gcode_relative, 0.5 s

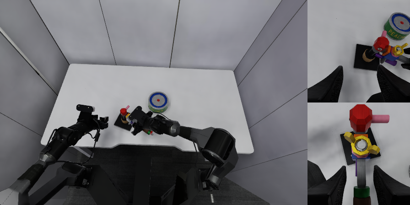R 254 60 119, 36 50 -79, 82 -57 1, 38. L 236 222 195, 64 -26 -72, -21 -96 16, 49. Camera -89 -22 936, 50 -1 -87, 2 -100 2

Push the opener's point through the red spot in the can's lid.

T1 G91 G1 X0.3 Y0.1 Z-0.4 A0.0 B0.0 C0.0 S39.4
T2 G91 G1 X-0.3 Y0.0 Z-0.1 A-0.3 B0.0 C0.0 S48.9
